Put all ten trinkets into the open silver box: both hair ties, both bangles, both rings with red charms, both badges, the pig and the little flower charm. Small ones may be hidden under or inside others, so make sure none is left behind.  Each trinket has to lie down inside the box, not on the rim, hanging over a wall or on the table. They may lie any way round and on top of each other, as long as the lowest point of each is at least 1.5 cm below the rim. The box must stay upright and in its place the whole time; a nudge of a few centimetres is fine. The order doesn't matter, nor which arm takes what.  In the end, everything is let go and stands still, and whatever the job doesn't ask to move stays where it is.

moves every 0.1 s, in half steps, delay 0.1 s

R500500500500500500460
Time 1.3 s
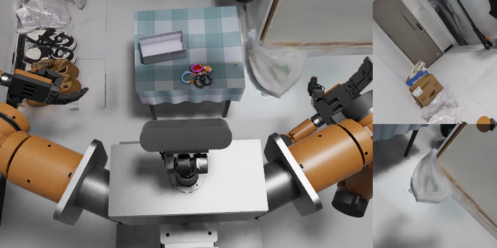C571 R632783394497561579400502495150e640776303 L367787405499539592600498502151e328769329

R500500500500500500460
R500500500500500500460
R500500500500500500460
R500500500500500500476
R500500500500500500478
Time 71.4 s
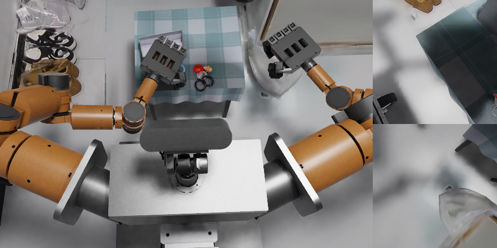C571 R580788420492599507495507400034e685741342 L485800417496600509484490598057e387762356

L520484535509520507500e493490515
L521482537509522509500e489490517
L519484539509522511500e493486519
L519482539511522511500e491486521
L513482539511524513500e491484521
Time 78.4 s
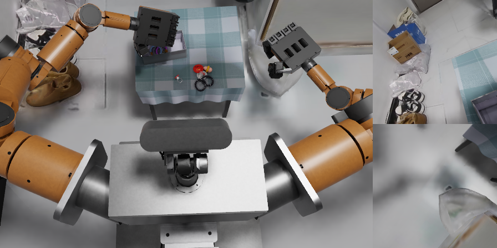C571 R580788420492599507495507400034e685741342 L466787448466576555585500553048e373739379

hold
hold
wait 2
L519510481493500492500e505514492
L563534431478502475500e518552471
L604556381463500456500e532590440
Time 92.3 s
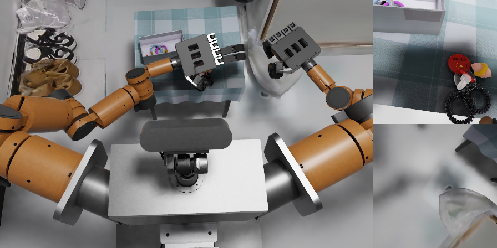C571 R580788420492599507495507400034e685741342 L522794413515597519559476577151e407763344

hold
hold
L496512504
L493522509
L491522511
L494512506
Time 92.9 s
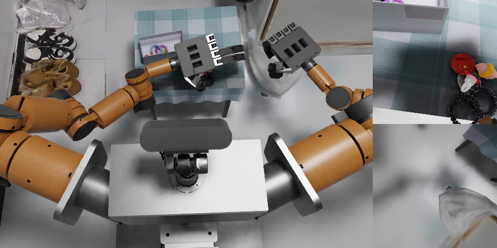C571 R580788420492599507495507400034e685741342 L521797414515597519559476577151e408763345

L494514504
L492522507e497496510
L492526507e497494514
L492526507
L496518504
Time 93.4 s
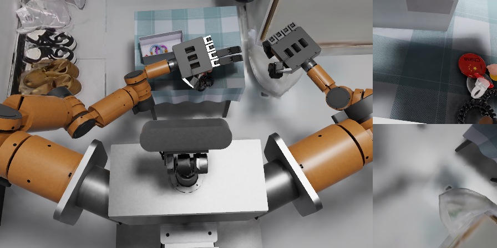C571 R580788420492599507495507400034e685741342 L519802416515597519559476577151e408762346

L498516502
L500522500
L498520500
L496514500
L486508499
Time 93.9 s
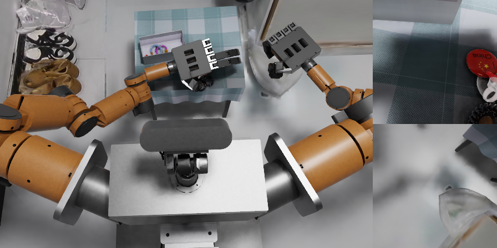C571 R580788420492599507495507400034e685741342 L518808416515597519559476577151e409761347

L478502500
L472502500
L472502502e460516507
L478502502e466510508
L480500505
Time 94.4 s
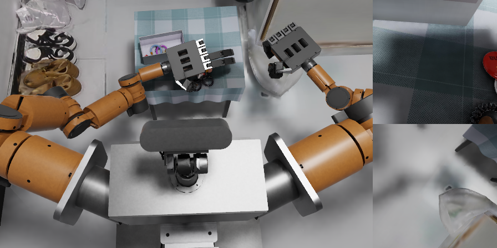C571 R580788420492599507495507400034e685741342 L513808417515597519559476577151e403764347

L477500512
L479500511
L481500513
L479500515
L481500513
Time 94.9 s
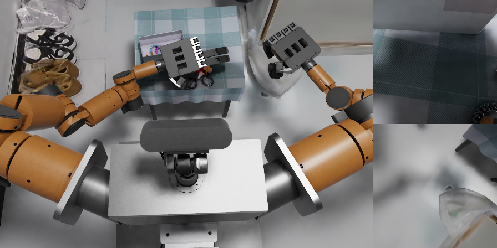C571 R580788420492599507495507400034e685741342 L507808419515597519559476577151e398765349

L481502515
L479500517
L485500513
L494488504
L500476500
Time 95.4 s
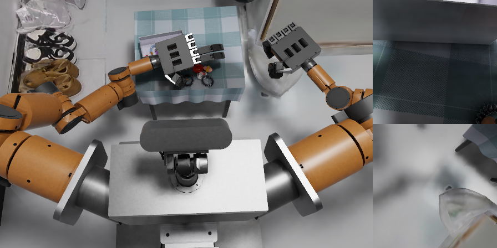C571 R580788420492599507495507400034e685741342 L503807423515597519559476577150e395765351

L500480500
L500480500
L500474500
L498472500
L498474500
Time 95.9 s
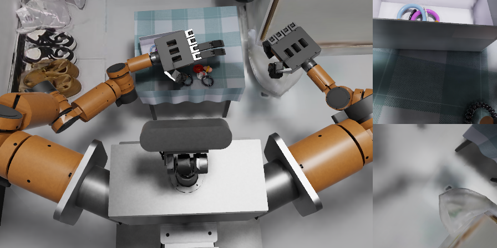C571 R580788420492599507495507400034e685741342 L503801423515597518559476577151e392766352

L500476500
L500474500502502500495
L500472502502502500495
L500474502500500500495
L500486500500500500495
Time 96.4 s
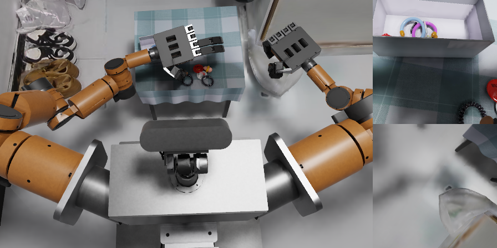C571 R580788420492599507495507400034e685741342 L503794423515597519560476577143e389765354

L500498500500500502495
L500500500500500500495
L500500500502500500495
L500500500500500500495
L500500500500500500495
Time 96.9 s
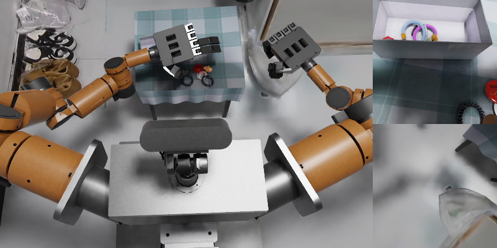C571 R580788420492599507495507400034e685741342 L503793423515597519560476576130e388765354

L500500500500500500495
L500500500500500500495
L500500500500500500495
L500500500500500500495
L500500500500500500495
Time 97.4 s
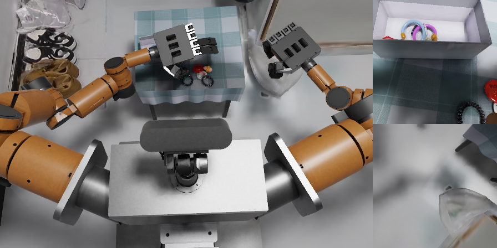C571 R580788420492599507495507400034e685741342 L503793423515597519560476576118e388765354

L500500500500500500495
L500500500500500500495
L500500500500500500495
L500500500500500500495
L500500500500500500495
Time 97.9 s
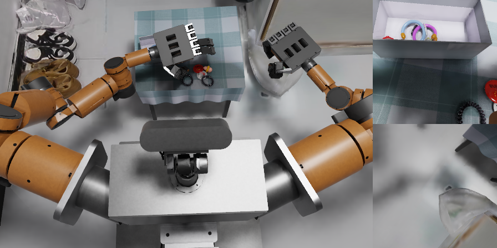C571 R580788420492599507495507400034e685741342 L503793423515597519560476576105e388765354

L500500500500500500495
L500500500500500500495
L500500500500500500495
L500500500500500500495
L500500500500500500495
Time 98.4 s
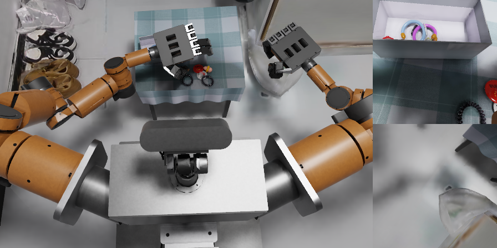C571 R580788420492599507495507400034e685741342 L503793423515597519560476576092e388765354

L500500500500500500495
L500500500500500500495
L500500500500500500495
L500500500500500500495
hold
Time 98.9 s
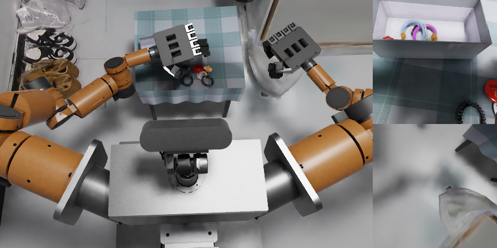C571 R580788420492599507495507400034e685741342 L503793423515597519560476576079e388765354

hold
hold
L496510494498498502500
L489518489496498504500
L489518489496500502500
L489520491496498502495
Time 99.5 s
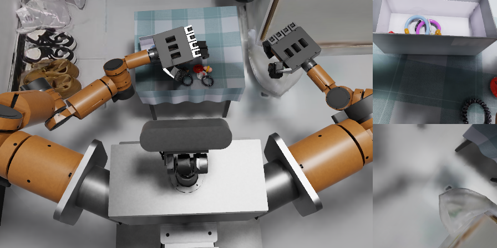C571 R580788420492599507495507400034e685741342 L501795421513598517559478577078e386766353

L487522489494498504495
L487522487494498504500
L487522489494498504500
L489524489494498504500
L487522489496498504500
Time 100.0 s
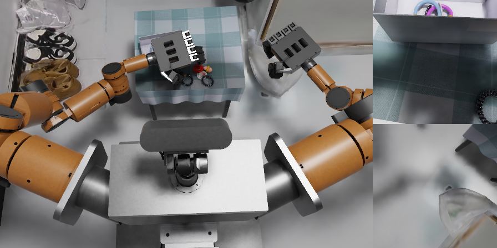C571 R580788420492599507495507400034e685741342 L498801419509599512559484580072e383767352

L491512493
L494514494496500502495
L491522491496500502495
L489524491496498504500
L489524491494498504500
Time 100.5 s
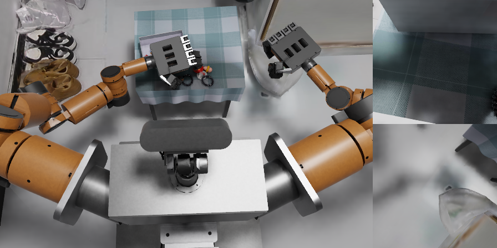C571 R580788420492599507495507400034e685741342 L496806416507599509558489581067e382768351

L491522493
L496524496
L500526498
L500518498
L500512498
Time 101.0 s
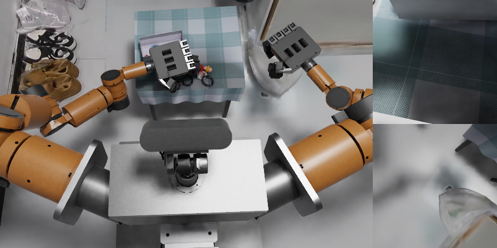C571 R580788420492599507495507400034e685741342 L494812415505600508558491581067e382769349

L500512500
L502508502498500500495
L502504504498500500495
L502504504500500500495
L502504504500500500495
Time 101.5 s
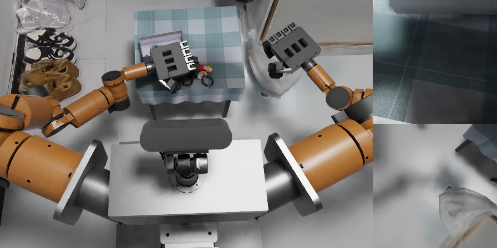C571 R580788420492599507495507400034e685741342 L495815415505600507558492581060e384769349

L502504502500500500495
L502504500500500500495
L500502500500500500495
L500500500500500500495
hold
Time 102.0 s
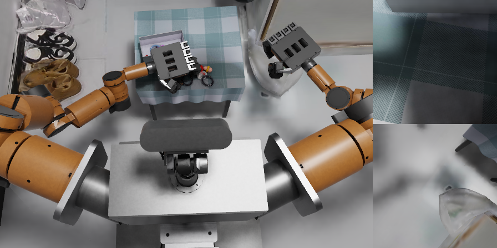C571 R580788420492599507495507400034e685741342 L495815416505600507558492581048e385769349

hold
hold
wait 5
L500488500
L500476500
L498482502
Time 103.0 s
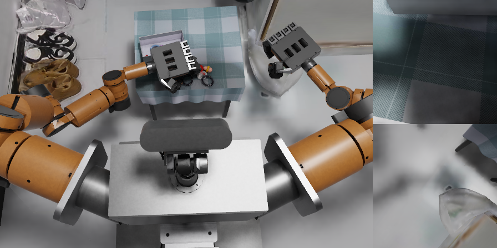C571 R580788420492599507495507400034e685741342 L495813415505600506558492581046e384769349

L498482502
L500474500
L500472500
L500472500
L500478500
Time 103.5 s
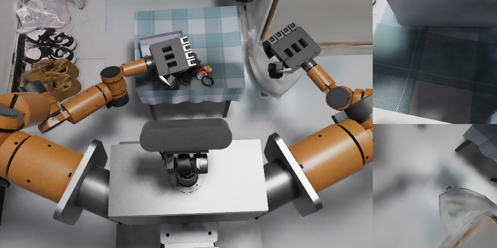C571 R580788420492599507495507400034e685741342 L495807415505600506558492581046e380768352

L500478502
L500474502
L500480502
L500492500
hold
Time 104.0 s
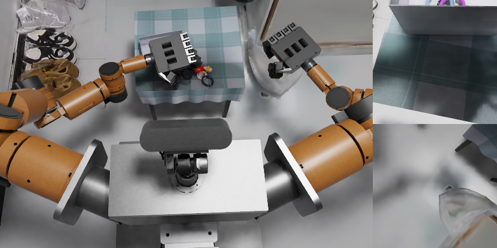C571 R580788420492599507495507400034e685741342 L495802416505600507558492581046e378766355

hold
hold
L498498502502500502500e498498502
L499488510506504504500e499494510
L497476518512508505500e499486520
L492468529517512509500e498478530
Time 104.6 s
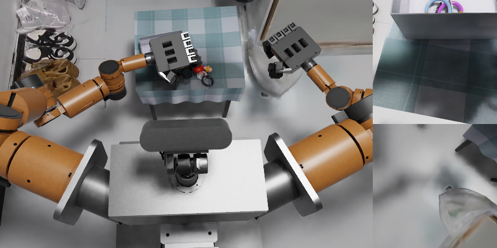C571 R580788420492599507495507400034e685741342 L495800417503599510560490579046e377764357

L486466533519514513500e497470538
L477468540521514519500e495464542
L467474544520514525500e497460544
L456480553520512529500e497456544
L444484558518508531500e495454542
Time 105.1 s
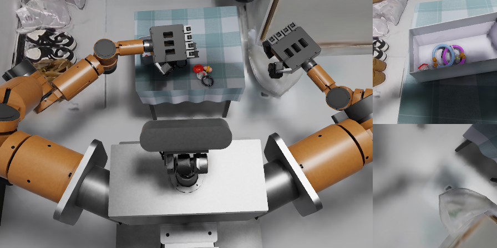C571 R580788420492599507495507400034e685741342 L489793426489596527572489568046e377756367

L436486561514504533500e495454538
L430486561512500533500e496454536
L430486559508496530500e494458530
L435486551506494526500e496464524
L448486538505494518500e495474516
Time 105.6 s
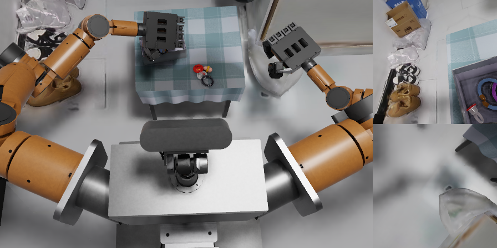C571 R580788420492599507495507400034e685741342 L471790441462585536574505567046e375745376

L470492524503496510500e497486508
L489498509e500494504
hold
hold
hold
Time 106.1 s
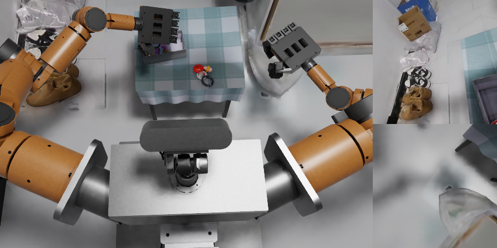C571 R580788420492599507495507400034e685741342 L465789445455582537572508569046e375742378

hold
L500510500
L500524500
L500528500
L500518500
L500518498
L500526498
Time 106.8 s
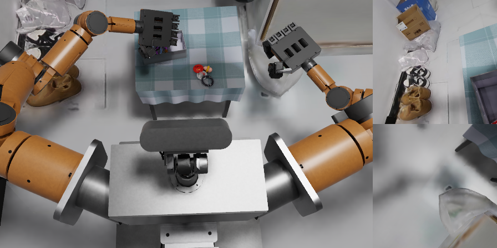C571 R580788420492599507495507400034e685741342 L465794445455581537572508569046e375744377

L500530498
L502526500
L502522500
L500520498
L500510498500500500516
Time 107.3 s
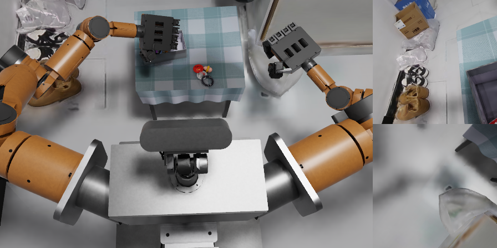C571 R580788420492599507495507400034e685741342 L465800445455581537572508569046e377746375

L500502500500500500516
L500500500500500500505
hold
hold
hold
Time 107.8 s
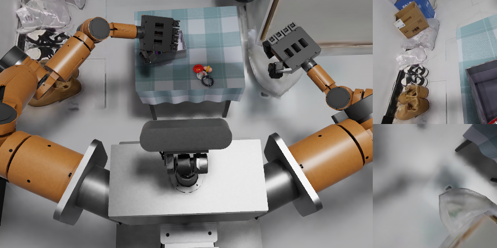C571 R580788420492599507495507400034e685741342 L465801445455582537572508569061e377747375

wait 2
L500488500
L500478500
L500474502
L500472502
L500472502
L500476502
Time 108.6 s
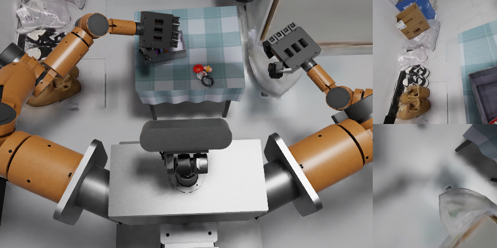C571 R580788420492599507495507400034e685741342 L465795445455582537572508569061e376744376

L500478500
L498476500
L498484502
L500496502
hold
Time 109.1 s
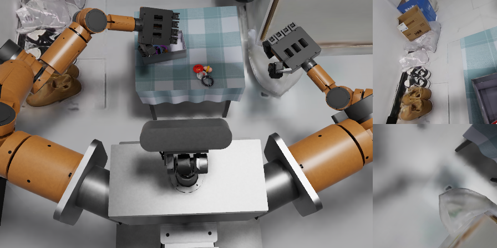C571 R580788420492599507495507400034e685741342 L465790445455582537572508569061e375742378

hold
Le498500500
L502498502502498498500e496502500
L506494506506496496500e492502499
L508492505506496494500e488502499
L510492505507496491500e486500499
L512490505509494491500e482500499
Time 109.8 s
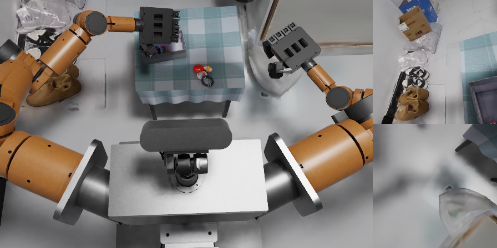C571 R580788420492599507495507400034e685741342 L467788446458582539570502571061e373742377

L512488501507492489500e480500497
L514486499509492485500e476500498
L514486495509492485500e472500496
L513486489507490483500e472500496
L513486485507490481500e470498496
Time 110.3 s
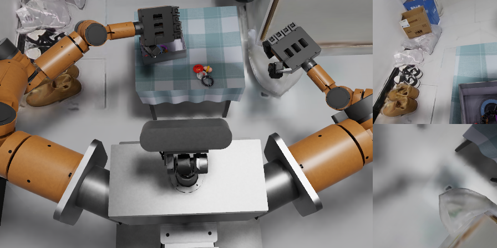C571 R580788420492599507495507400034e685741342 L471784446465584543563488576061e366742377

L509488479505490480500e466498496
L504488474502490478500e466496494
L500492468500490478500e464496494
L494496464496490478500e464494494
L487500459493488478500e462492495
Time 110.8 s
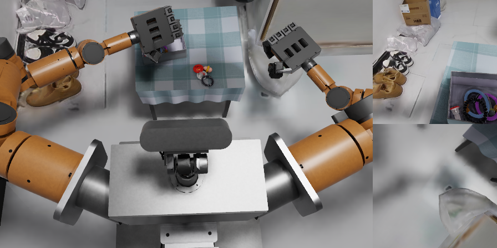C571 R580788420492599507495507400034e685741342 L473780439479588542551473582061e357742375

L479498463495486478500e460478501
L473500460493486480500e463490492
L465506460489484479500e463492490
L457510463489482479500e463488492
L451512463487482483500e465488492
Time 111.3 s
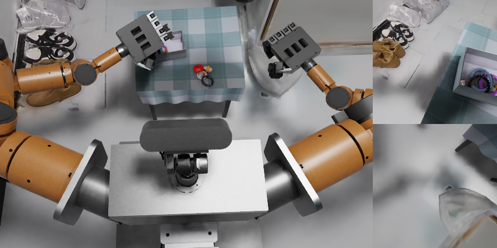C571 R580788420492599507495507400034e685741342 L466780429494594532532471590061e347739373

L446514466485482485500e467486492
L442514468485480485500e469486492
L438516472487480487500e471486492
L436518474487480489500e473486492
L436518476487480491500e476488494
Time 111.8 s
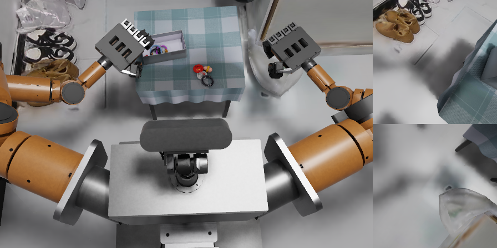C571 R580788420492599507495507400034e685741342 L451783421504598520511480597061e339736371

L438516478487480493500e479488493
L440516480490482495500e482488495
L447514484490484497500e484490495
L453512487492486499500e486492495
L463510489494488498500e490494497
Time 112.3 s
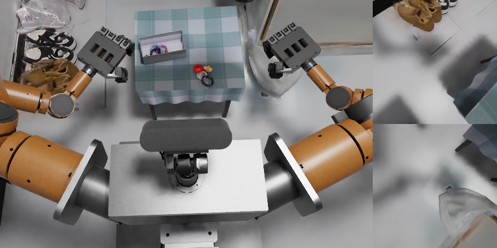C571 R580788420492599507495507400034e685741342 L435787416507599511492490599061e334733370

L473508492496492498500e492494499
L484504495e494496498
L494502498e496498498
hold
hold
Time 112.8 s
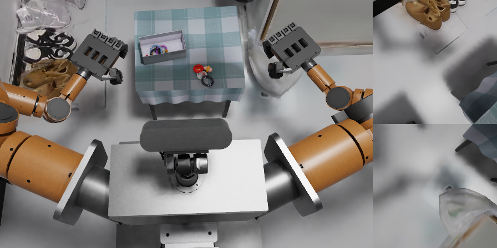C571 R580788420492599507495507400034e684741343 L430788414507599509488492599061e332732369

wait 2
R492502501e496506502
R472502500502494504500e487514511
R444504500505488508500e477520522
R422506503507482508500e464528535
R402508501507476510500e455530545
R390512498507472508500e444528554
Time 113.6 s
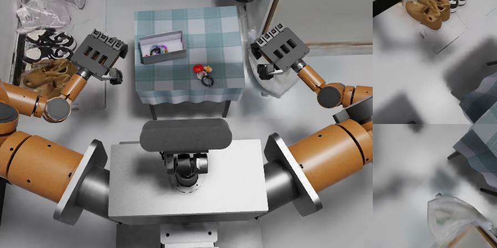C571 R566789420485598509506510401034e678746349 L430788414507599509488492599061e332732369

R381516494506468506500e436524563
R379518496506468502500e428518567
R384522500508468495500e423510569
R394522501508470493500e421500570
R408522510507474489500e422490565
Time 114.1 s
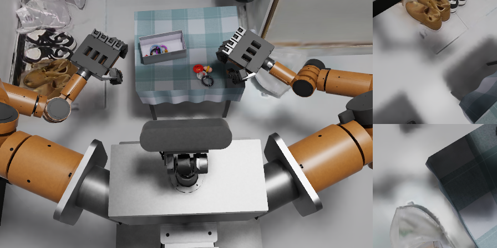C571 R535795418481598508534514407034e660750365 L430788414507599509488492599061e332732369

R423522517507478485500e426484559
R440518524509482485500e435480551
R454512527509488487500e447478540
R468506524507492491500e460482529
R483502513504496496500e477488516
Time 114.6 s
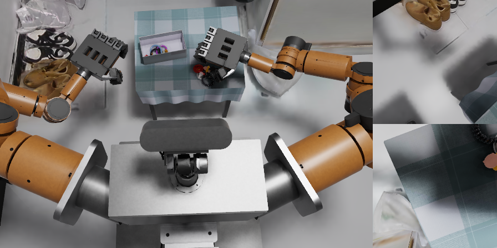C571 R518801423491599512551515415034e644746378 L430788414507599509488492599061e332732369

R494500506e492496507
hold
hold
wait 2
R506510504502500502511
R513518507506500504511
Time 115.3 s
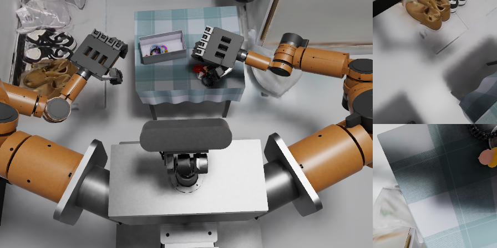C571 R517801424492599513552516416038e641745380 L430788414507599509488492599061e332732369

R512518505
R510520503502500502507
R510524505504500504508
R510528505506500502500
R508522503
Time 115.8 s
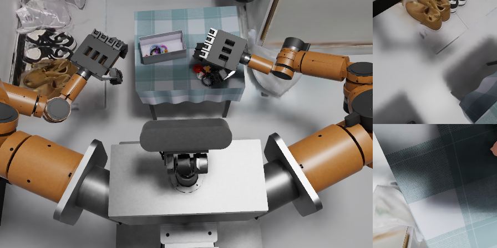C571 R520806426489598518552521417052e641747378 L430788414507599509488492599061e332732369

R504522502
R500524500
R500520498
R500516498
R498510502500500502495
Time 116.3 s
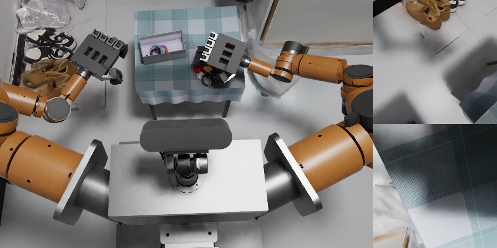C571 R521812426489598519552522417051e639749377 L430788414507599509488492599061e332732369

R498506504500500502495
R498504504500500500495
R496502504500500500495
R498502502500500500495
R500502500500500500495
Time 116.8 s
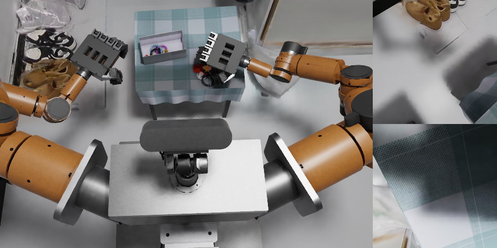C571 R520813427488597519551522417038e638750377 L430788414507599509488492599061e332732369

hold
hold
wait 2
R500500500500500500495
R500500500500500500495
hold
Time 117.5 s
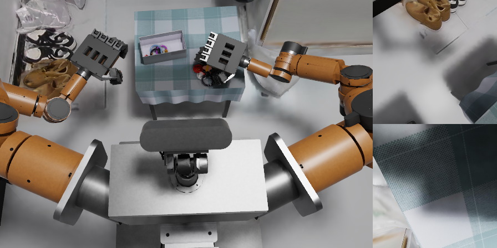C571 R520813427488597519551522417029e637750377 L430788414507599509488492599061e332732369

hold
hold
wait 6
R500488500
R500476500
R500476500
